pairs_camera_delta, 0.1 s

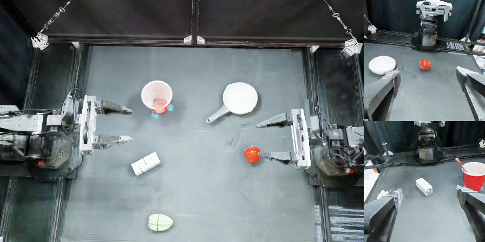R 203 49 780, -99 2 10, 2 -93 38, 66. L -138 11 781, 100 -1 7, 3 90 -43, 67. Camera 1028, -1 -30 -95

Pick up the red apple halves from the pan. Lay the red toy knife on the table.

R: position x=+10 y=+12 z=+30 rotation rx=-10.8 ry=+9.1 rz=-1.1 | L: position x=+13 y=-33 z=+13 rotation rx=-11.6 ry=-11.0 rz=-4.9
